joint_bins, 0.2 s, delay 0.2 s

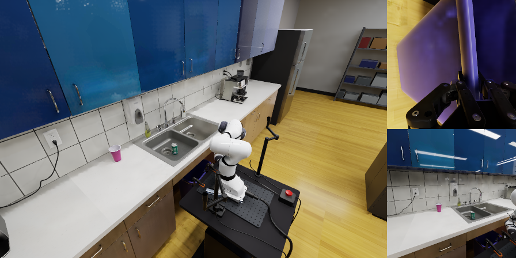R joints -71 88 14 -89 73 148 -60, 370 -318 -368, 63 34 -70, 75 -2 66, 25. Camera -358 853 977, 52 -69 -51, -80 -60 0

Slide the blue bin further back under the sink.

130 128 127 128 134 127 126 0
